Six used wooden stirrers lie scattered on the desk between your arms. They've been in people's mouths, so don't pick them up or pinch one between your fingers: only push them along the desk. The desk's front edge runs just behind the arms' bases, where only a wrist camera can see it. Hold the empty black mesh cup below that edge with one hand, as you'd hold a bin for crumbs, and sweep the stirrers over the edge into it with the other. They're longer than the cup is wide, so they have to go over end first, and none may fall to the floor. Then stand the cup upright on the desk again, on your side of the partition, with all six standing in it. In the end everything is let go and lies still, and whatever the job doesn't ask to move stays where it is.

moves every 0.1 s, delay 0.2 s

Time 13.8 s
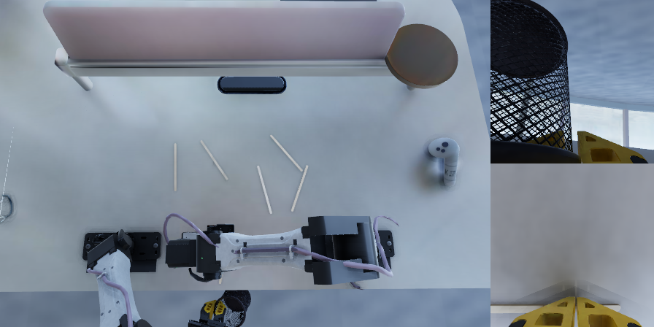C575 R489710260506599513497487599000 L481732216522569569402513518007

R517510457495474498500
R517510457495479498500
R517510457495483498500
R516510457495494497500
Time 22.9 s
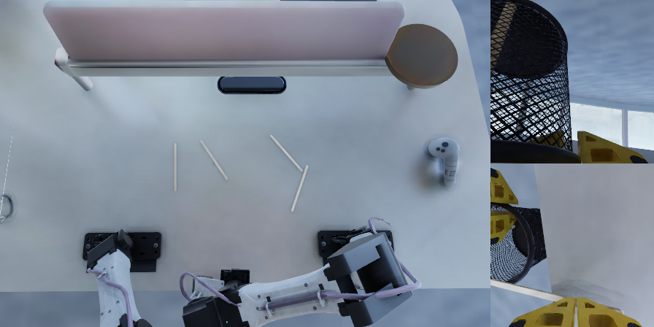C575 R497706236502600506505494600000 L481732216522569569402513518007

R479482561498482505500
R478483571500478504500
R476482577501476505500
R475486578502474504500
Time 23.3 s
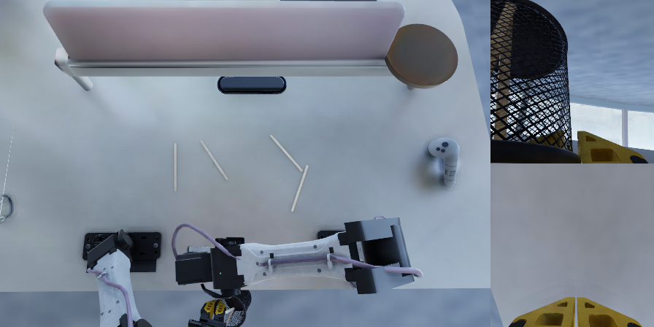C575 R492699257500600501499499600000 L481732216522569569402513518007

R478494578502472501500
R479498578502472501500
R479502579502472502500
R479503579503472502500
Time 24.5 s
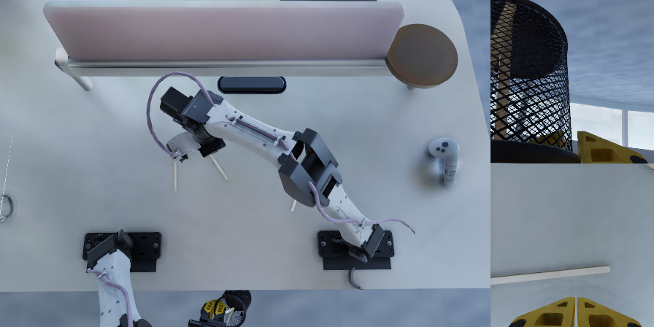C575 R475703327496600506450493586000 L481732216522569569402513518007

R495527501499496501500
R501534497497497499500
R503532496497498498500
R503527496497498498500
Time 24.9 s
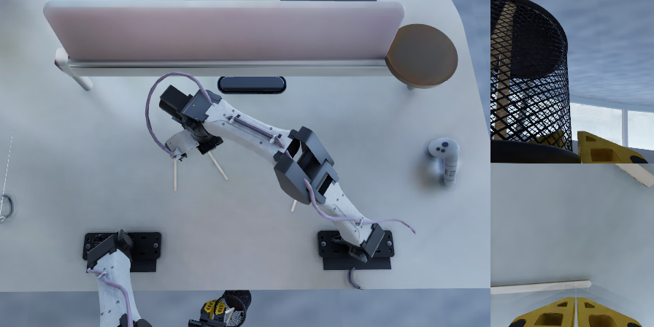C575 R473707329493599508446490583000 L481732216522569569402513518007

R503520496497499498500
R503520496497499498500
R503520496497499498500
R503520496497499498500
R503520496497499498500
R503520496497499498500
R503520496497499498500
R503520496497499498500
R504517493497500498500
R504515491497502498500
R506515484497506498500
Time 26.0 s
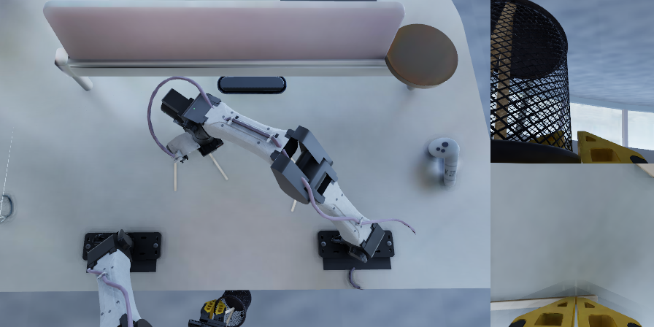C575 R473710329493600507445490583000 L481732216522569569402513518007

R509515477497510498500
R512515468496513496500
R513514458495514495500
R513514452495514494500
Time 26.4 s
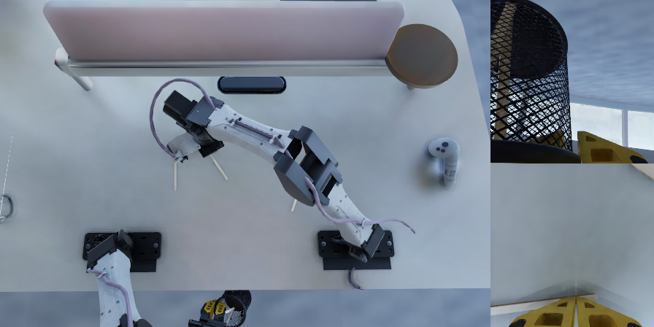C575 R473710328491599510452486587000 L481732216522569569402513518007

R513514449495513494500
R513514449495513494500
R514513449495513495500
R514513449496512495500
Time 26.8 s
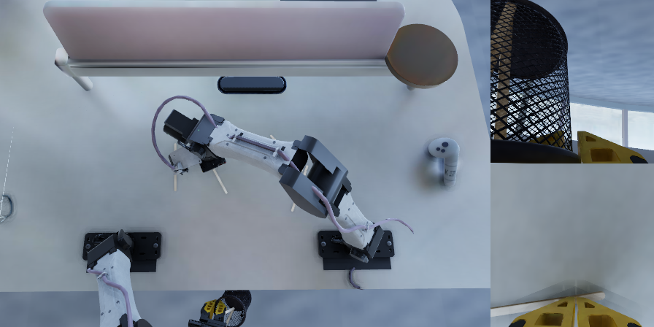C575 R477710317495599512463487592000 L481732216522569569402513518007

R515513448495511495500
R515512448495510496500
R515512449495510496500
R515512449495510496500
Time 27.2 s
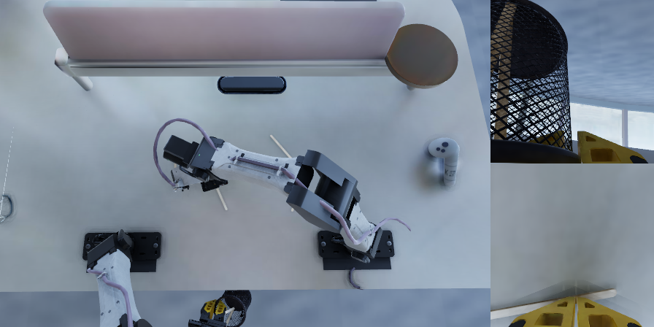C575 R479710306497599513471487595000 L481732216522569569402513518007

R514512449495509496500
R515511448495508496500
R515511448494508496500
R515511448494508497500
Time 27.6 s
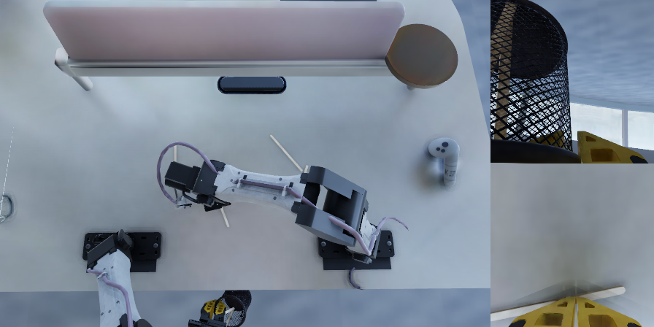C575 R483710294500599514479487597000 L481732216522569569402513518007

R515511448494507497500
R516511447494507497500
R515511447494507497500
R515511447494507497500
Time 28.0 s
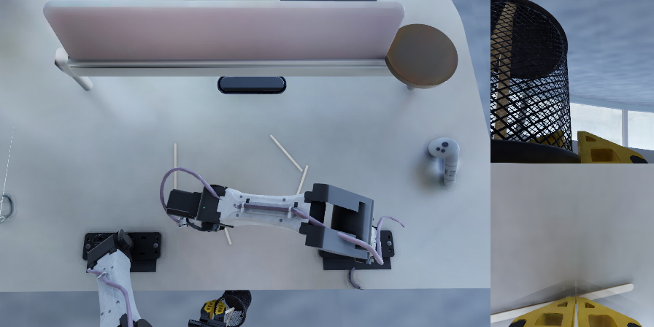C575 R486710281501599514484486598000 L481732216522569569402513518007

R516511448494506497500
R516510447493506497500
R517511447493506496500
R517511447493507496500
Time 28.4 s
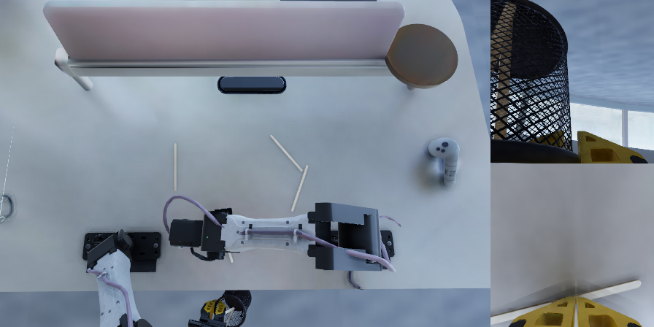C575 R488710267502599515489485598000 L481732216522569569402513518007

R517510447493507497500
R518510447493507496500
R519510447493507496500
R518510447493508495500
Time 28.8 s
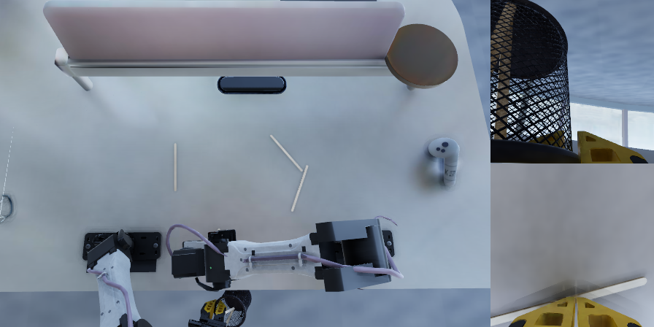C575 R489710256500599515493485599000 L481732216522569569402513518007

R518510448494508495500
R516509452494509495500
R513509457495509496500
R509509467495509496500
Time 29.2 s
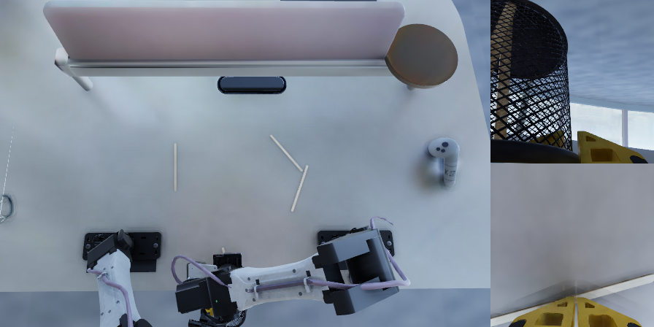C575 R493710243501599513498487599000 L481732216522569569402513518007

R506509474496507496500
R505509482496505496500
R505509485496503497500
R505508487496501497500
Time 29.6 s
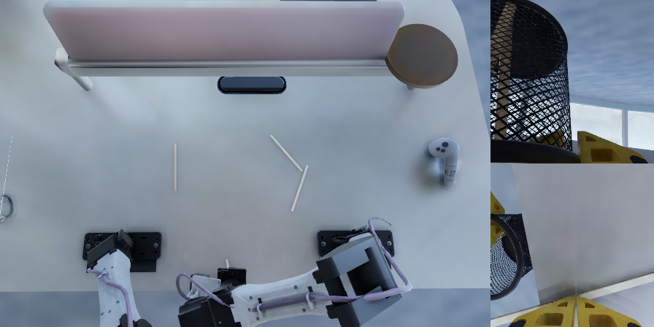C575 R495710236503599512505488599000 L481732216522569569402513518007

R506508488497500496500
R506509488497500496500
R505508487496500496500
R505509488496500496500
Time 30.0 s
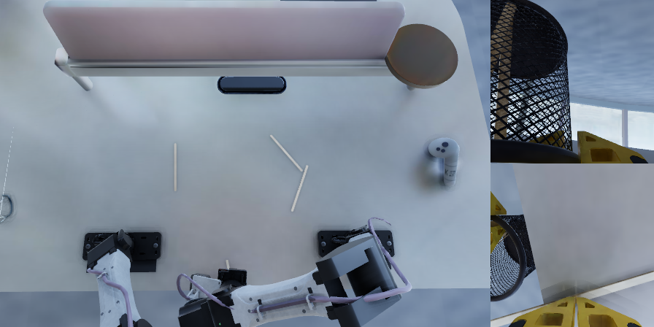C575 R495710235503599512507488599000 L481732216522569569402513518007

R505509488497499496500
R504509487497499496500
R504509486497499497500
R502509484497499497500
R502509482497499497500
R501508481497499497500
R500508481497499497500
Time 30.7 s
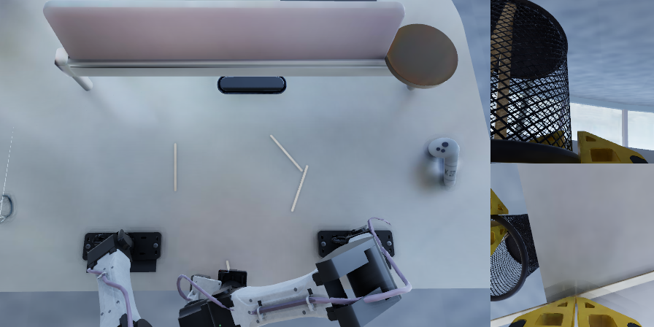C575 R495710234503599512507488599000 L481732216522569569402513518007

R500509482497500497500
R500509484497500497500
R501508486497500497500
R501508487497499498500
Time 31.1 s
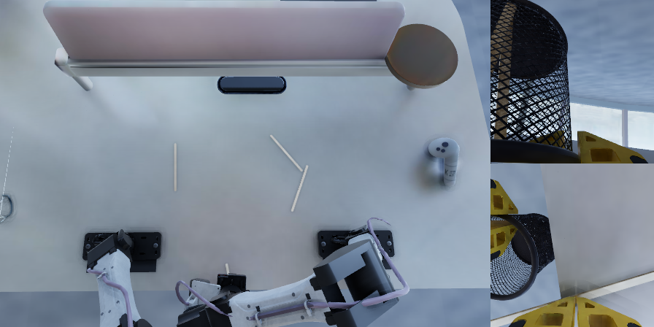C575 R495710232503599512507488599000 L481732216522569569402513518007

R501508487497499498500
R502509488497499498500
R501509488497499498500
R501508488497499498500
R501508488497499498500
R501508488497499498500
R491489492495500503500
R482470496493500509500
R486459508491500507500
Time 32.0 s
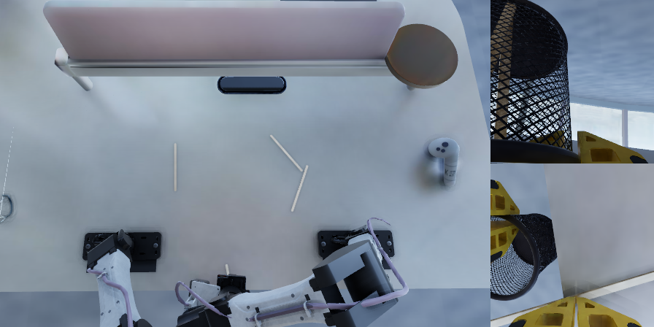C575 R495710232504599512507488599000 L481732216522569569402513518007

R492450523490500504500
R483454543495496505500
R472466553501491507500
R465477567507485506500
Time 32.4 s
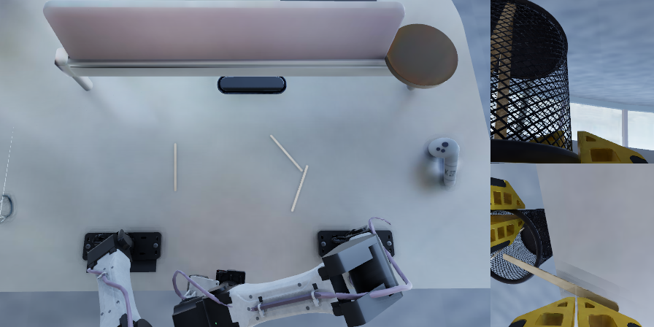C575 R494704235505600504510496599000 L481732216522569569402513518007

R464482579512482504500
R462487588516480502500
R465491592518479500500
R466493592519478500500
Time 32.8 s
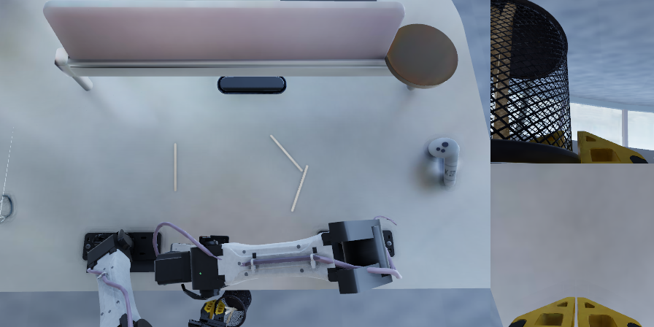C575 R481697259499600508501492600000 L481732216522569569402513518007

R466492593519478500500
R466495593519479499500
R465498593519479499500
R467503591519480498500
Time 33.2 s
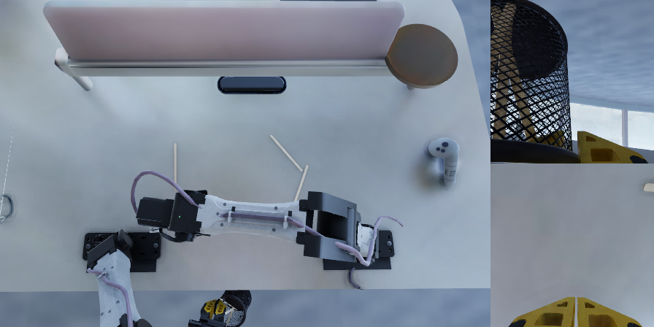C575 R469697287496598522485478596000 L481732216522569569402513518007

R470506588518480497500
R474507577517483497500
R479506566515485497500
R486501548512488497500
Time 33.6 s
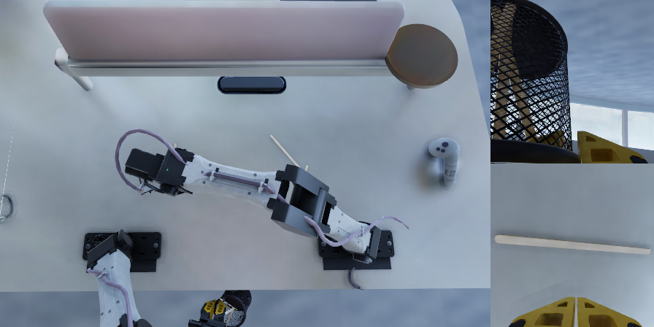C575 R458701311491594533472466590000 L481732216522569569402513518007

R490498535509491498500
R493504521507494499500
R495512514506497500500
R500521510504499499500
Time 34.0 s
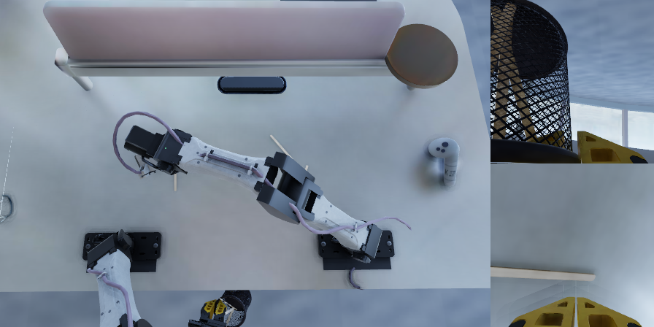C575 R453705325488591539462459583000 L481732216522569569402513518007

R507530507502500496500
R509530506502500495500
R509524505502500495500
R511521503501500494500
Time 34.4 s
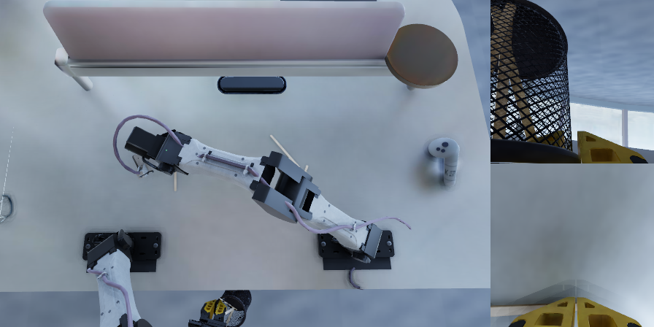C575 R450709326483589542462455581000 L481732216522569569402513518007

R512521502499500494500
R513521502499500494500
R512521502499500494500
R512521500499500494500
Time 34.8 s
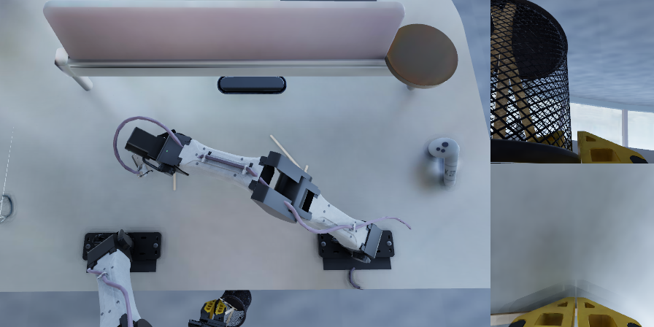C575 R449709327482588543462453580000 L481732216522569569402513518007

R512521500499500493500
R513521500499500493500
R513521501499500494500
R500486504502500502500
R487452505504500510500
R499458504502500503500
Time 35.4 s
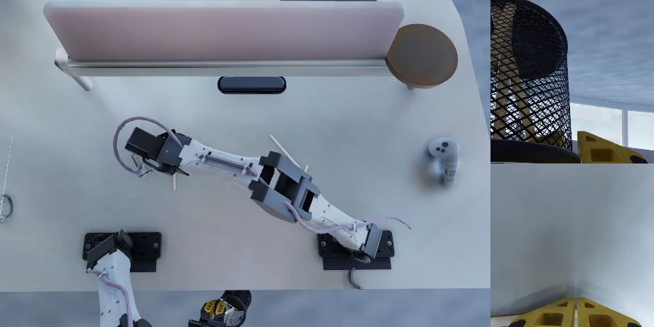C575 R449709327482588544463452580000 L481732216522569569402513518007

R511465504500500496500
R512475506500500496500
R508483508501500498500
R503495508
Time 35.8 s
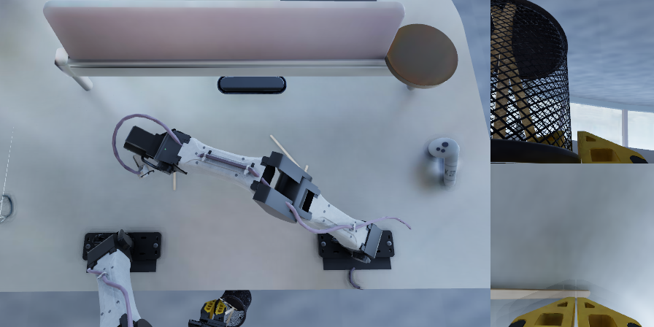C575 R452707326488590541459458581000 L481732216522569569402513518007

R501504509503500502500
R501514508503501502500
R507524505
R507520505
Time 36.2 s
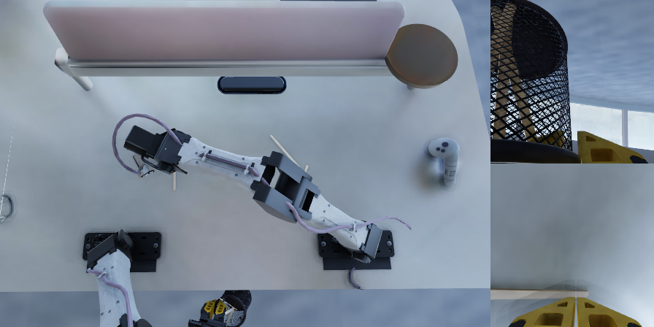C575 R451708326486590542460456580000 L481732216522569569402513518007

R511523503499500496500
R513523501498500494500
R514523500498500494500
R514523500497500494500
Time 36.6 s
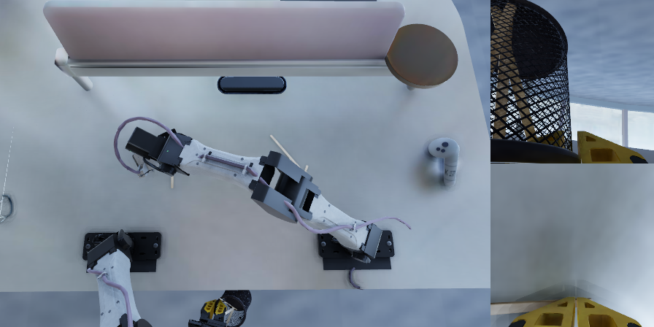C575 R450709328482588545462452579000 L481732216522569569402513518007

R514523499497500494500
R514523499497500493500
R514523499497500493500
R514523500497500494500
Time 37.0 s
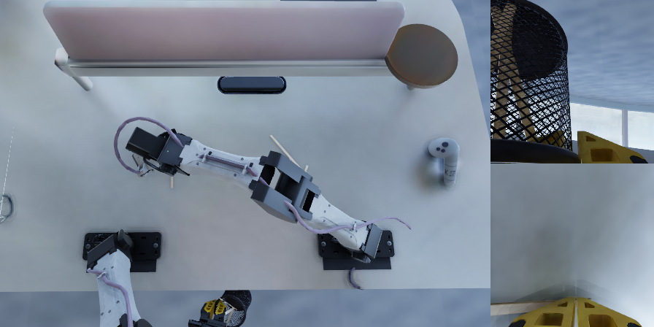C575 R449709328482587545462451579000 L481732216522569569402513518007

R514523499497500494500
R515521497497499493500
R517518495497497493500
R520518489496493493500
R523518483495489492500
R526518476493486492500
R527517471492485492500
R528517466491484493500
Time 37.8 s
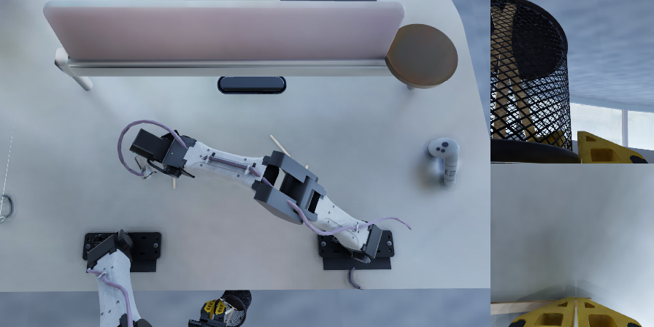C575 R452709326479587545457450576000 L481732216522569569402513518007

R528517462490483493500
R528516458490483493500
R527516454490483493500
R526516451490484493500
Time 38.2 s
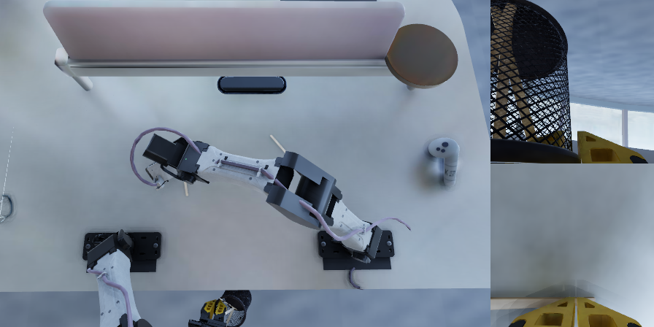C575 R458709319475589539447454571000 L481732216522569569402513518007

R526515449490485493500
R527515449490487493500
R527514448490488492500
R527514449491490492500
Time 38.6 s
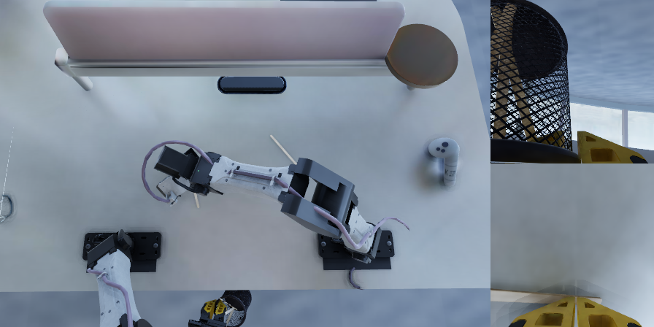C575 R464709308473591532438459566000 L481732216522569569402513518007

R528513449491491492500
R529513449491492492500
R530513449491494492500
R530512450491496492500
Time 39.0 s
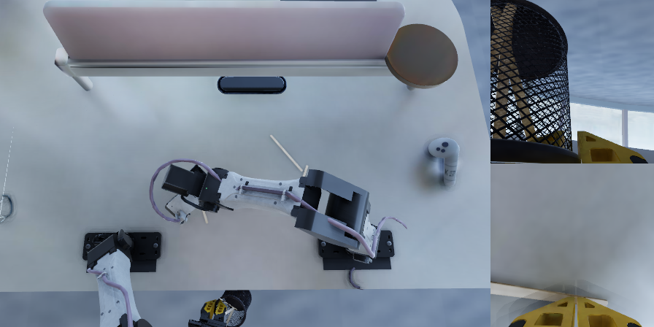C575 R468709297474593527432462563000 L481732216522569569402513518007

R531512450491498491500
R530512451491499491500
R530512452492501492500
R531511453492502492500
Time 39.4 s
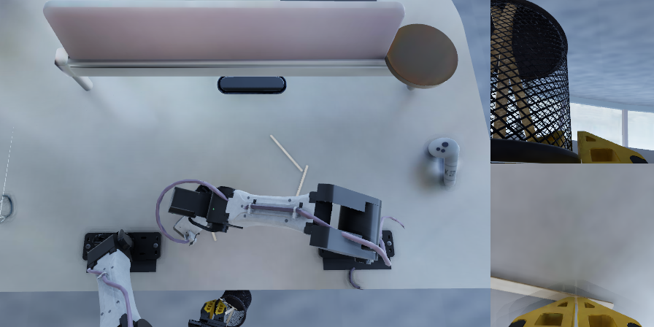C575 R474709283477595521427469560000 L481732216522569569402513518007

R532511453492503491500
R531511453492505491500
R530511454492507492500
R530511454492509492500
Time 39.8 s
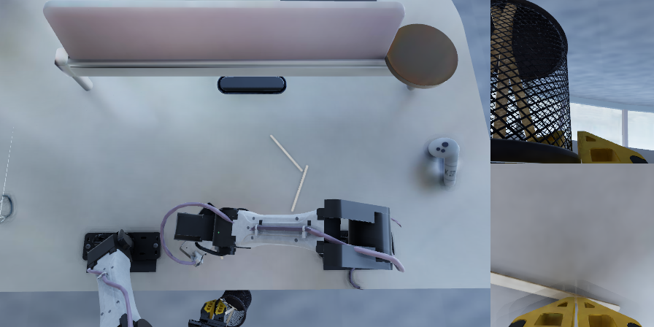C575 R479709271480596519426473562000 L481732216522569569402513518007

R530511454492510492500
R529511454493516491500
R529511455493521491500
R527511455493524492500
